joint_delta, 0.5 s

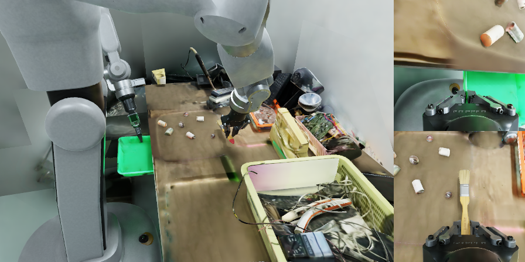R joints 13 62 -93 82 55 -18 -26, 452 -16 52, 1 46 -89, 100 -2 0, 17. L joints 52 -18 63 -101 -99 -1 4, 160 197 -60, 19 -56 -81, -3 -83 56, 5. Camera 152 -798 600, 20 82 -54, 97 -23 0

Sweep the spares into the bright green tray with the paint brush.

R495506493487500512501483 L500500499499500499500495
